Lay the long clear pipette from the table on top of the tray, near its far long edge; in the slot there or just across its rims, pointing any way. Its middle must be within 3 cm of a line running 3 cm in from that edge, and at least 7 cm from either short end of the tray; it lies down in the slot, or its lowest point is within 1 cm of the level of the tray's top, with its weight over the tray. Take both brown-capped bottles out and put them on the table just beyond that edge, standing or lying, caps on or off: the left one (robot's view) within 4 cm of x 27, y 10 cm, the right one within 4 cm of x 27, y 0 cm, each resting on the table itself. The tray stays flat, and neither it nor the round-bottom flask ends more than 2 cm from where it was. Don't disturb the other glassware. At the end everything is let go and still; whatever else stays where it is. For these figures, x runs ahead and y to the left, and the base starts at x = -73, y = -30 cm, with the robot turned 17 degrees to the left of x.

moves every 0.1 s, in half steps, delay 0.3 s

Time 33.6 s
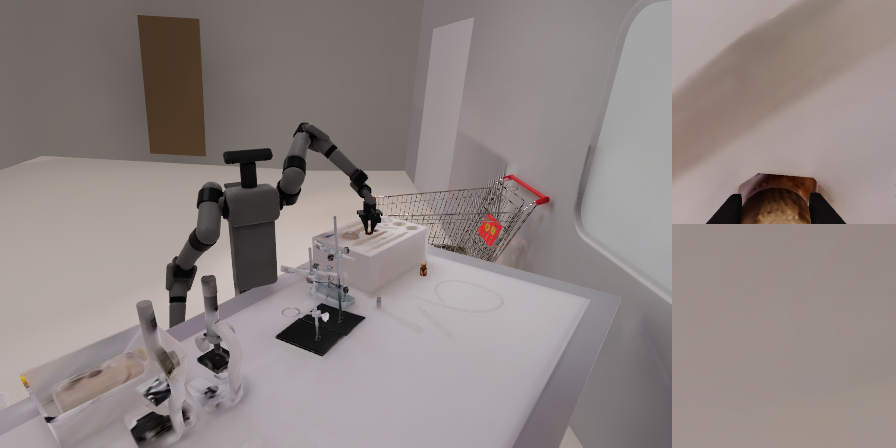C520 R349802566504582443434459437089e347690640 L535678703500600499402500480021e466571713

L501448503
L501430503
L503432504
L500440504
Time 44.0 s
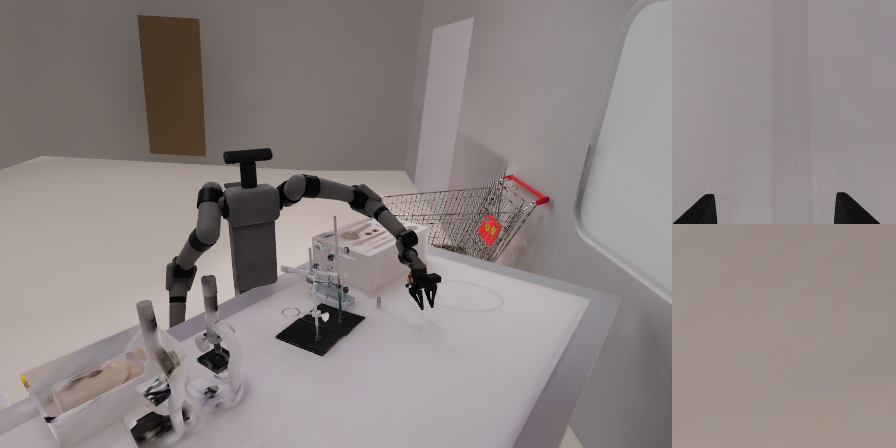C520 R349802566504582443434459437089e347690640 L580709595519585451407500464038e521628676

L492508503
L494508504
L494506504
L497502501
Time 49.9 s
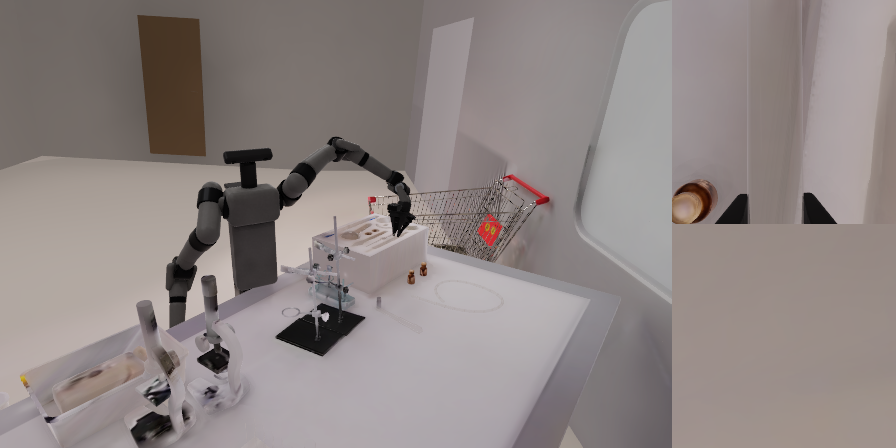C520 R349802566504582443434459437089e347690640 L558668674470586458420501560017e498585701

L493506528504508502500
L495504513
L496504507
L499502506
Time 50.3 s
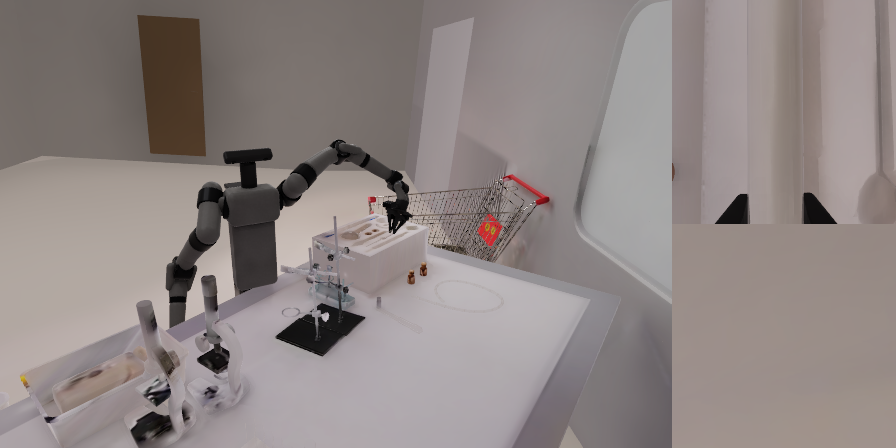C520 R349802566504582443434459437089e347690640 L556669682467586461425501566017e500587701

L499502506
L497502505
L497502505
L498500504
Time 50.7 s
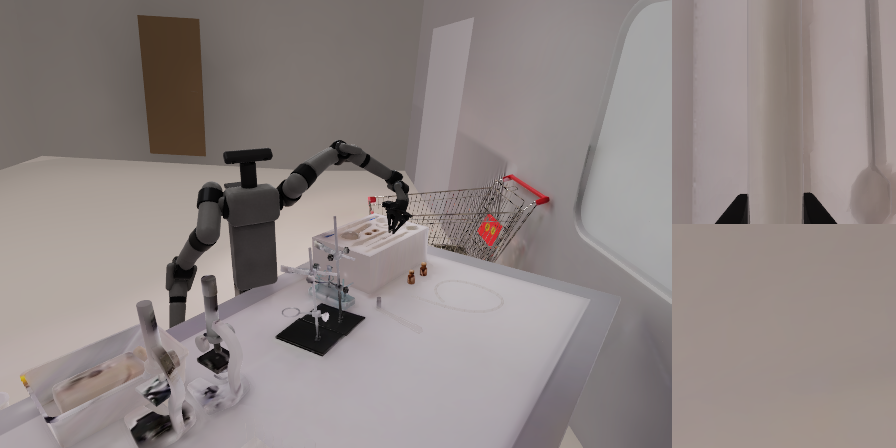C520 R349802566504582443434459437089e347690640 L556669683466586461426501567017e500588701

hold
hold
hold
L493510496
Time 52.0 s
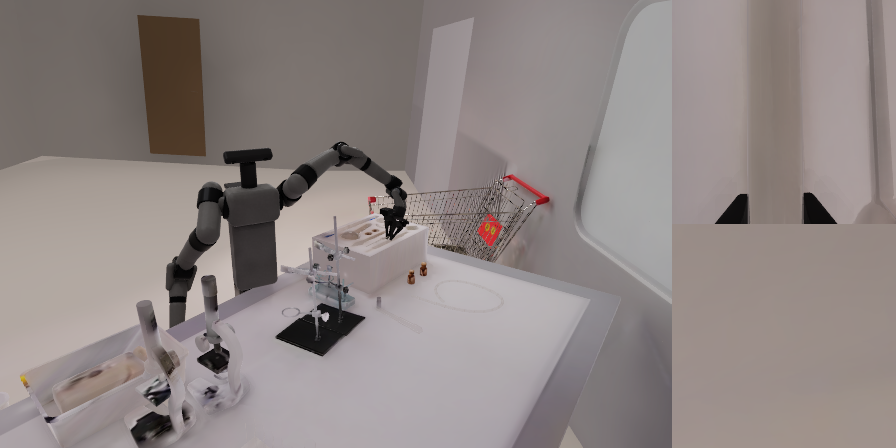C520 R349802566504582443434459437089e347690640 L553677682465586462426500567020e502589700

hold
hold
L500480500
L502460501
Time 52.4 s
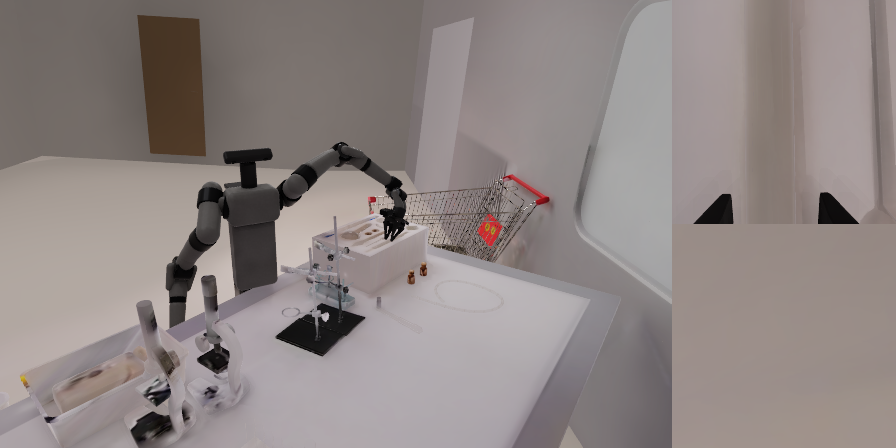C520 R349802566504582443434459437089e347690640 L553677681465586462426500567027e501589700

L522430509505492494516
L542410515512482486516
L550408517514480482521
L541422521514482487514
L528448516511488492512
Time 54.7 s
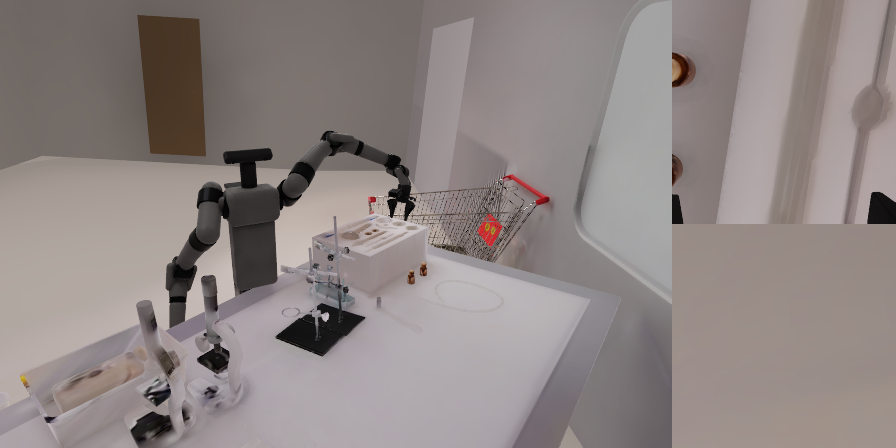C520 R349802566504582443434459437089e347690640 L563656688481593470415500553059e492579703

hold
hold
hold
hold
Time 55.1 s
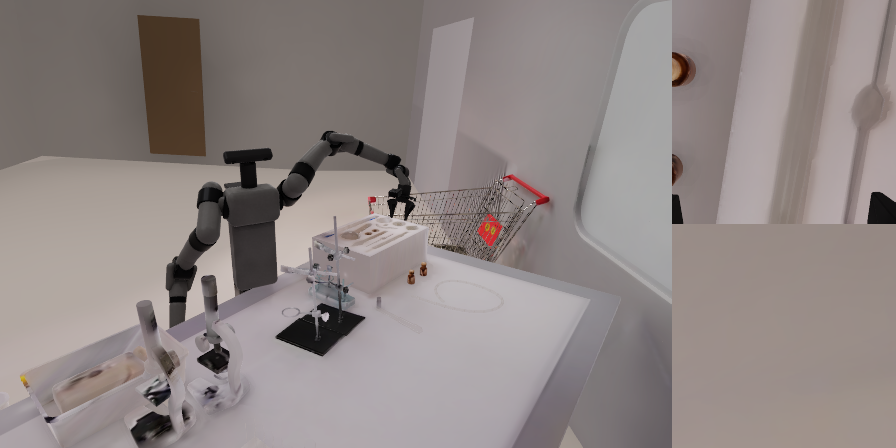C520 R349802566504582443434459437089e347690640 L563656688481593470415500553059e492579703

hold
hold
hold
hold
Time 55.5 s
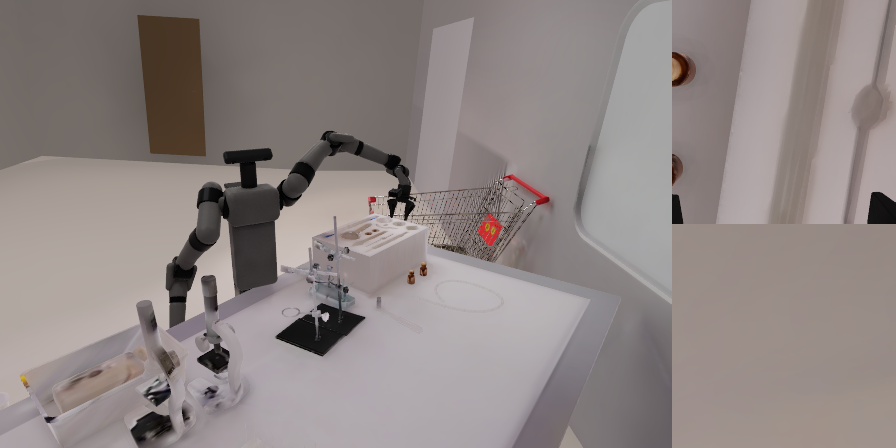C520 R349802566504582443434459437089e347690640 L563656688481593470415500553059e492579703

done
